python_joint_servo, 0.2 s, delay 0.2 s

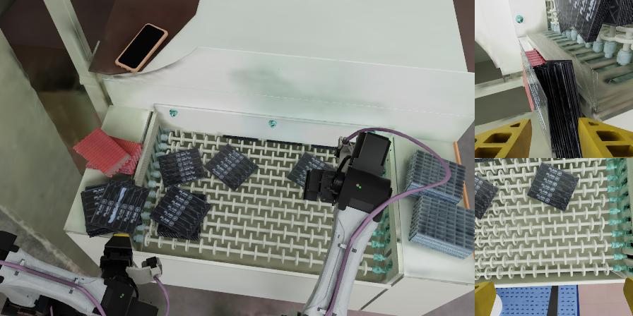R joints -13 78 99 -84 -7 -10, 276 -352 425, 46 3 -89, 0 -100 -3, 94. L joints -93 91 52 -78 -67 -25, 142 115 269, 93 14 -35, -36 4 -93, 34. Camera -147 -201 1213, 51 8 -86, 15 -99 0
right.servo_j([-0.223, 1.361, 1.722, -1.469, -0.122, -0.179])
right.gripper.move(0.094)
left.servo_j([-1.626, 1.593, 0.907, -1.368, -1.164, -0.433])
left.gripper.move(0.034)

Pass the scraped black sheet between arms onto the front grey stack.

left.servo_j([-1.504, 1.502, 0.836, -0.996, -1.210, -0.005])
